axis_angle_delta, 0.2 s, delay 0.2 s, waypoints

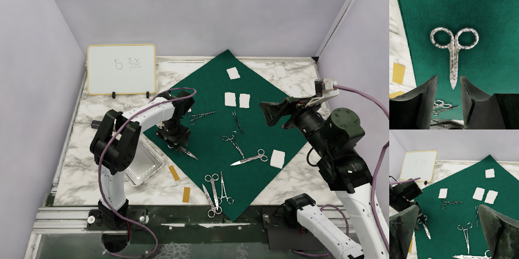R 248 -193 363, 91 40 -6, 37 -88 -28, 88. L 269 88 37, -3 2 -100, 80 -60 -4, 35. Camera -172 45 946, 49 -1 -87, -1 -100 1

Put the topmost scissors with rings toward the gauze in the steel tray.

right position: 0.0 0.0 0.0
left position: 0.6 -0.2 -2.7; rotation: -0.67 -0.75 -0.01 1.0
